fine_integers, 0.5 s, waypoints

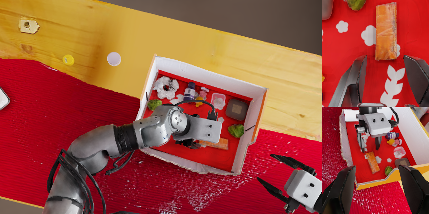R 239 -203 197, 32 78 -54, 95 -29 15, 48. L 292 -66 31, 1 -53 -85, -100 -3 0, 44. Camera 162 3 857, 21 6 -98, 26 -96 0
23937,-20276,19717,-18812,-15153,-11521,4795,29203,-6605,3058,19334,-18748,5539,4363

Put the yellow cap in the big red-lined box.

23936,-20270,19709,-18810,-15156,-11522,4836,29256,-5385,8170,18105,-16521,8081,4523
